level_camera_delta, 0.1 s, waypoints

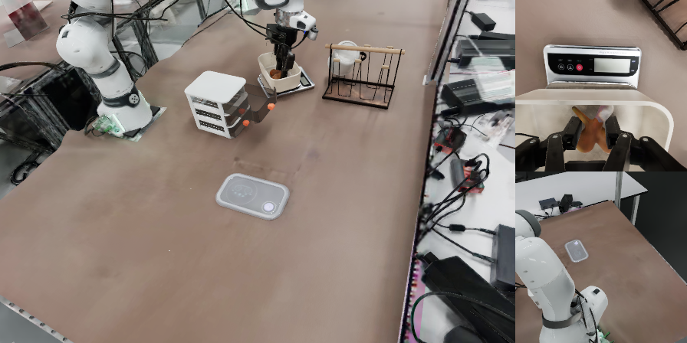R 12 648 1043, -18 98 -4, 31 1 -95, 33. Camera 708, -9 75 65, 99 12 0

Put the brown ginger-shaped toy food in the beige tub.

R503506504500503498512
